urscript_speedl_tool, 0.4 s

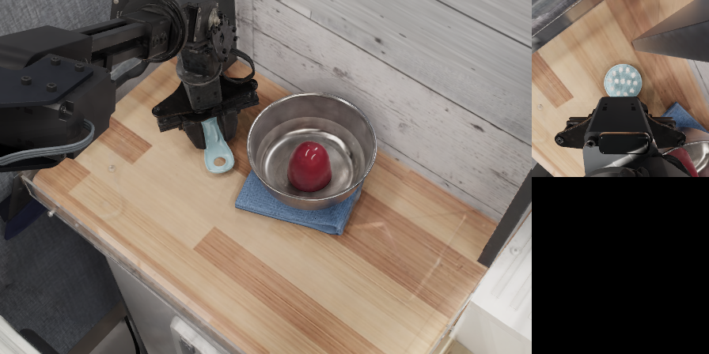R -53 578 414, 2 100 2, 95 -3 32, 21. Camera 591, 0 85 53, 100 0 0

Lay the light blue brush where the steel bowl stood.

speedl(in_tool([0.001, 0.000, -0.033, 0.00, 0.01, 0.01]), a=5)
rq_move(255)
